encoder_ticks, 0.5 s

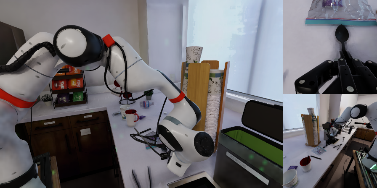R joints -15 43 -16 -105 68 115 34, 582 -154 17, 28 68 -68, 93 -37 0, 9. Camera 143 -574 512, 54 79 -27, 82 -58 -4
1875,2536,1863,851,2821,3352,2436,9

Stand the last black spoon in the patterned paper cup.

1955,2380,1857,734,2754,3432,2462,0
